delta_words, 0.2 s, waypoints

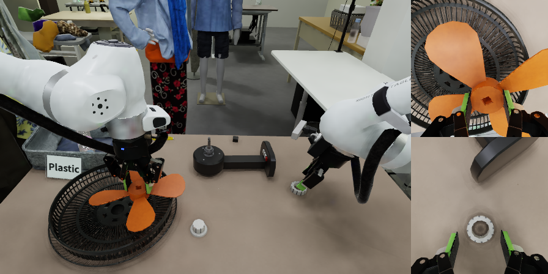R 304 525 555, -31 93 21, 54 -1 84, 66. L -159 456 450, -1 100 0, 98 1 -17, 50. Camera 570, 1 56 83, 100 -2 0

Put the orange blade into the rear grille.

R right 0 close 1 L left 28 down 2 away 2 tipaway 0 close 40
